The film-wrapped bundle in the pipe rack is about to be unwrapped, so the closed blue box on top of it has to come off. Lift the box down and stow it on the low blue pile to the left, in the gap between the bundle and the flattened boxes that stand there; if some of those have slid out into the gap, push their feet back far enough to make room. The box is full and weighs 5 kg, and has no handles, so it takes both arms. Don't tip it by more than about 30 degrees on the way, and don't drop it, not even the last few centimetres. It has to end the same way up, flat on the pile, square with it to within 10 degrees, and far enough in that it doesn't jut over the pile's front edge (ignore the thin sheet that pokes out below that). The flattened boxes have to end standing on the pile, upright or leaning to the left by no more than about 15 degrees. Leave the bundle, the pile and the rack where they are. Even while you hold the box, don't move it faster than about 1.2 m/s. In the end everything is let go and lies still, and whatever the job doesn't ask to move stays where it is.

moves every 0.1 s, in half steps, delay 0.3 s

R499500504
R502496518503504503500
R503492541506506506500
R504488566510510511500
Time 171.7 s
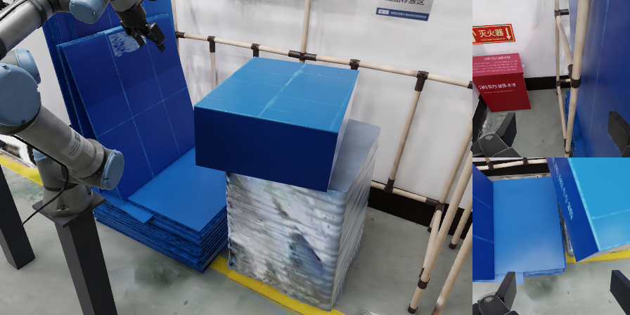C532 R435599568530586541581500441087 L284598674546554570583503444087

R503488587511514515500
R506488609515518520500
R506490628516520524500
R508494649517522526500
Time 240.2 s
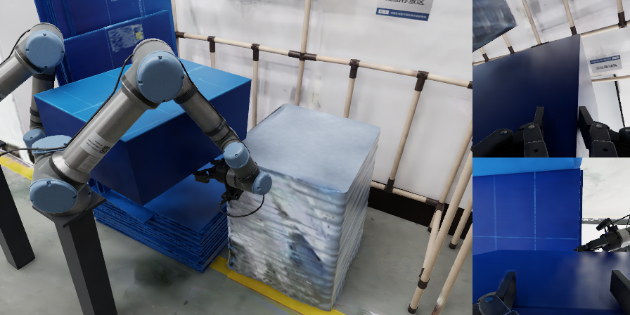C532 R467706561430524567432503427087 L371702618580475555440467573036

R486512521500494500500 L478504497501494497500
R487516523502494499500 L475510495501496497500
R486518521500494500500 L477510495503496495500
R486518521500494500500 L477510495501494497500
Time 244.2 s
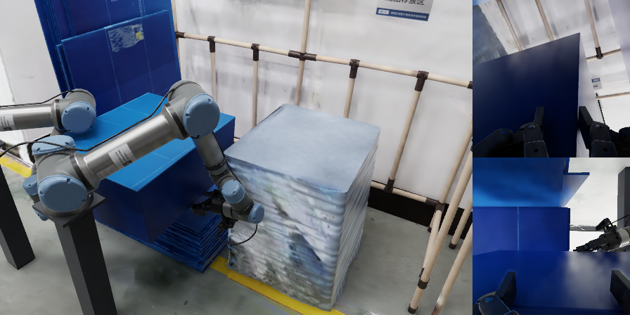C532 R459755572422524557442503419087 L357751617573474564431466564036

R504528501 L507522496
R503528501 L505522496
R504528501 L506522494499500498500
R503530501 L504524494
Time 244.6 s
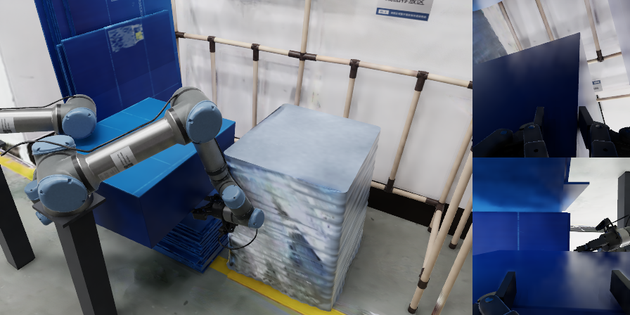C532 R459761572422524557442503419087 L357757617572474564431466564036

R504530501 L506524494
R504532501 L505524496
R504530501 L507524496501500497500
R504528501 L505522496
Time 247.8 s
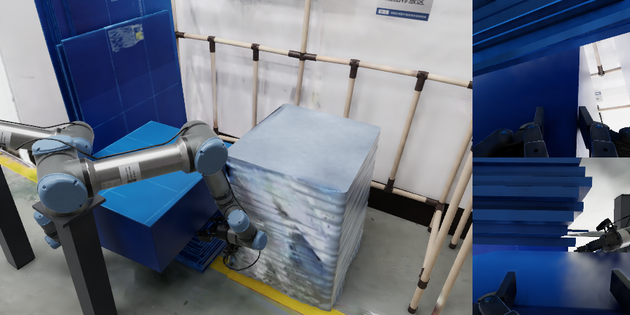C532 R462791572420525555444503417087 L359787614571474566429466562036

R503502501 L508496498499500498500
R503504501 L508498498
R500504500 L506496498
L508494499
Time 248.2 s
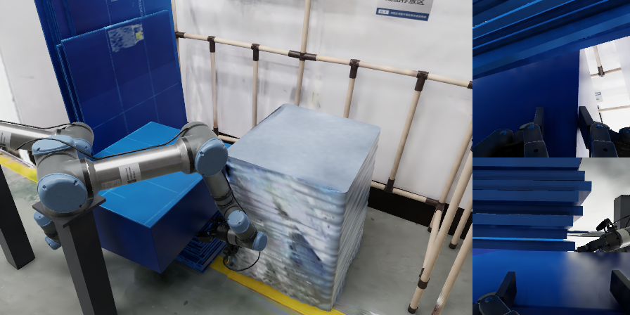C532 R463792572420525555444504417087 L359788614570474566429466562036

L508492498
L508492498
L508490498
L508490498
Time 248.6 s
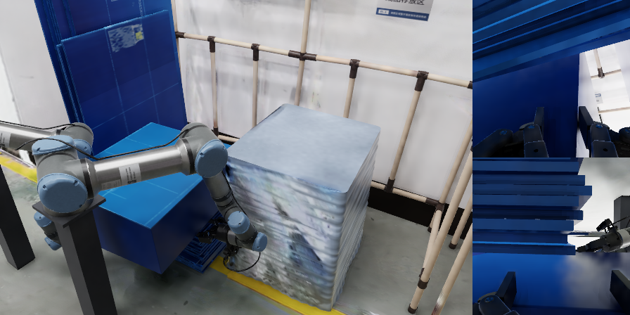C532 R463793572420525555444503417087 L359789614570475567429466562036

L508490498
L508490498
L508490498
L508490498
L508490498
R501498497 L505492496
R503500497 L507492496
R505502496 L508494498
R507504496 L510496497
R509504495 L508498498
R509508495 L508502498500500500500
R509512495 L506506500
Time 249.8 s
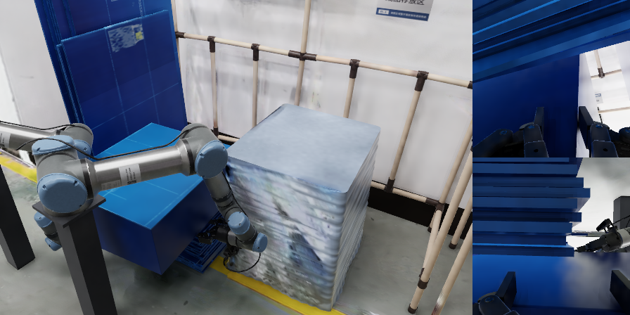C532 R463794572420525555444503417087 L359790613570475566429467562036

R506516498 L506510498498500501500
R504516499 L506510498
R503512501 L504508499
R503512501 L506508500499502498500
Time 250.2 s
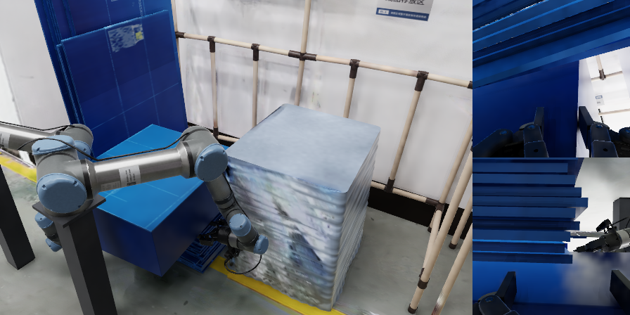C532 R464796571420525555444503417087 L360792613571476567430466562036

R503512501 L506506500
R502512499 L506506498498502501500
R502510499 L506504498
R503508501 L506504498
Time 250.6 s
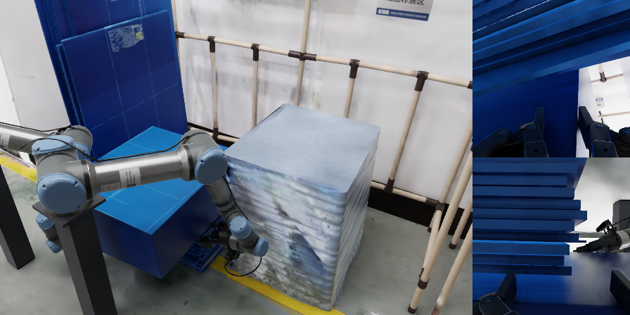C532 R464799571420525555444503417087 L360795613571477567430466563036

R504506501 L506500500
R502504499 L506500500
R502504499 L506500500
R503504501 L506496500
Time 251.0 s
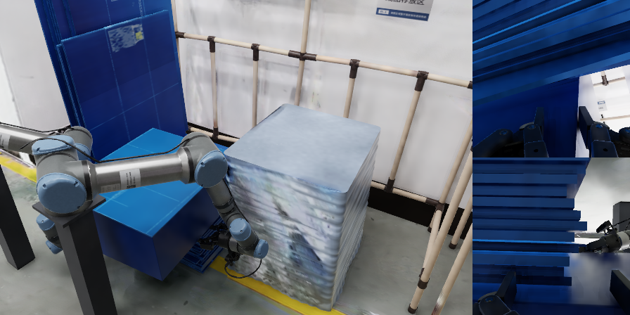C532 R464801571420525555444504417087 L360797613571478567431466563036

R503504501 L504494499
R502504499 L504492499
L503490501
R502502499 L503490501
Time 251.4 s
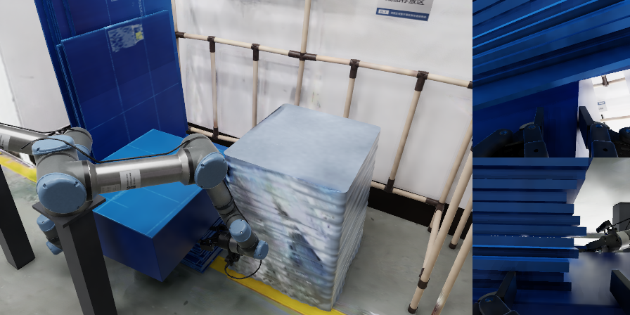C532 R464802571420525555444503417087 L360798613571479567431466563036

R501504497 L501490502
R501506497 L501492502
R499506498 L501492502
R499504498 L501492502
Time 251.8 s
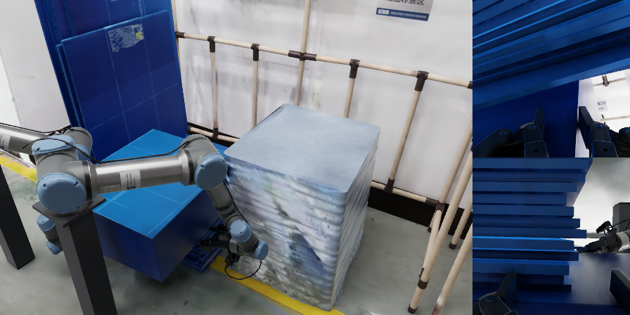C532 R464803571420525555444503417087 L359798613572479566431466563036

R499504498 L501492502
R499506498 L503492501
R501506497 L502492499
R501506497 L502492499
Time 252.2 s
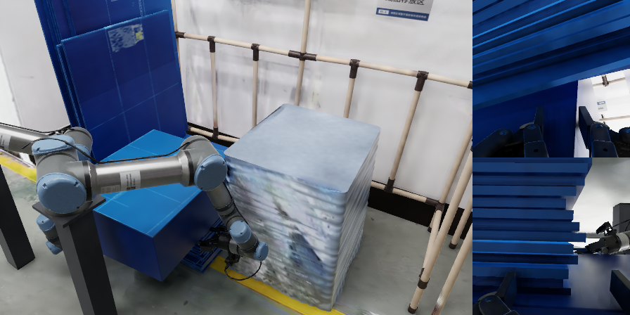C532 R464804571420524555444503417087 L359798613572478566431466563036

R502506499 L502492499
R499506498 L503492501
R499506498 L503492501
R499504498 L503492501
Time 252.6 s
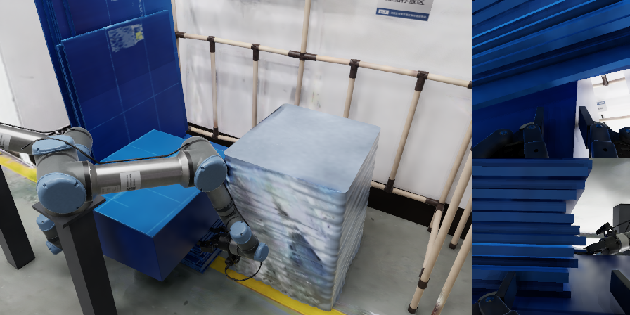C532 R464805571420524555444503417087 L359798613572478566431466563036

L502492499
L502492499
L502492499
L502492499
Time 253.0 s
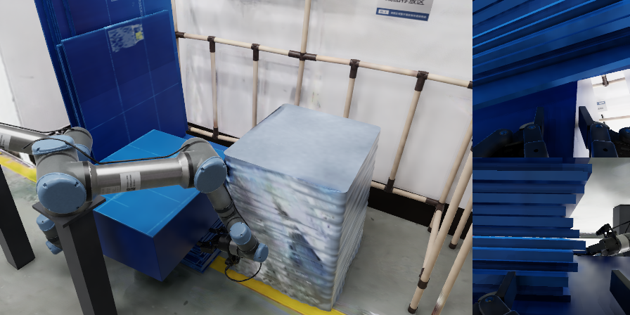C532 R464805571420524555444503417087 L359798614572478566431466563036

L502492499
L502492499
L502492499
L503492501
R506502494 L503492501
R515502489 L502492499
R519502479 L502492499
R517502474 L502492499
R514502470 L502492499
R515502470 L502492499
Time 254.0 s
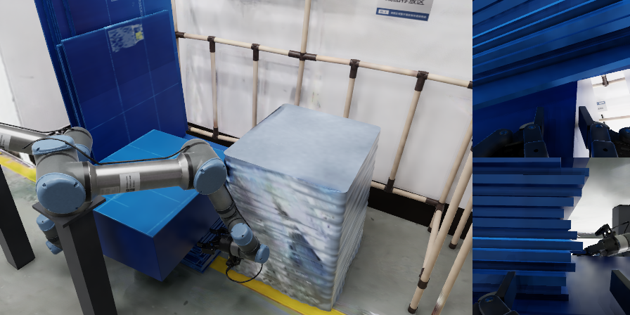C532 R466806569420524555444503417087 L359798614572478566431466563036

R516502472 L502492499
R516502472 L503492501
R514502472 L503492501
R507500470500500500460 L502492499
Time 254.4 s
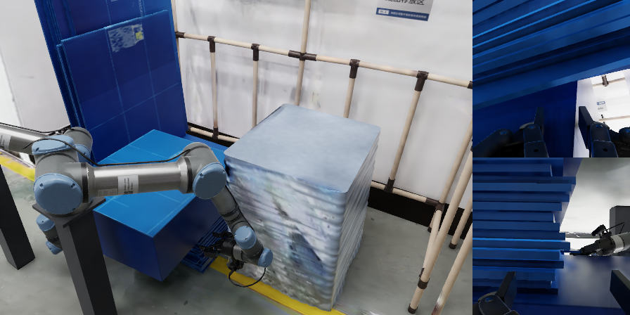C532 R469806564420524555444503417087 L359798613572478566431466563036

R501500470500500500460 L502492499
R498500467500500500460 L502492499
R500498468500500500460 L502492499
R502496468500500500460 L502492499
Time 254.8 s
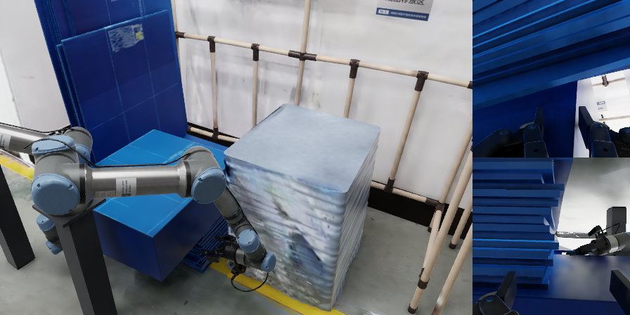C532 R471807559420524555444503417078 L359798614572478566431466563036

R500496468500500500460 L502492499
R500496468500500500467 L503492501
R496498470498502501483 L503492501
R495498470495504504493 L502492499
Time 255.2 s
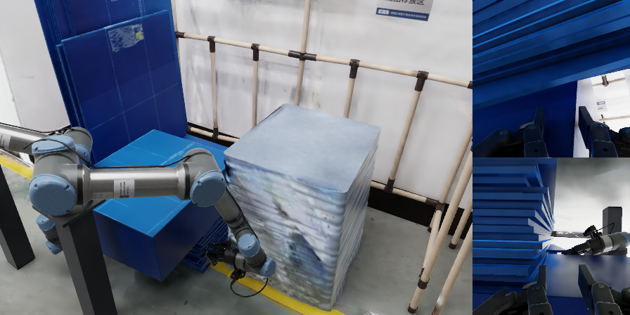C532 R470807553420524555444503417024 L359798613572478566431466563036

R492498469493506504500 L502492499
R495496470491508505500 L502492499
R495496470491508505500 L502492499
R495498470491506505500 L502492499
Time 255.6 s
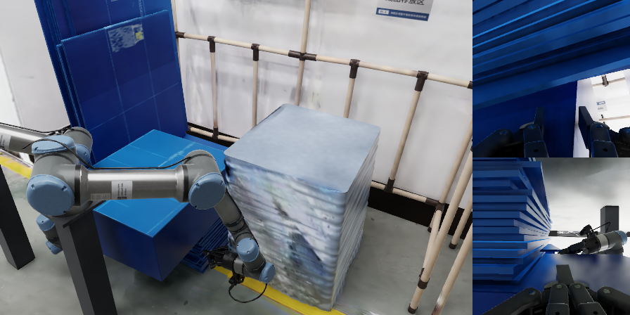C532 R469807547421524556443501418000 L359798614572478566431466563036

R494498468493506504500 L502492499
R492498469492506502500 L503492501
R491496471493508504500 L503492501
R489498472491506505500 L502492499
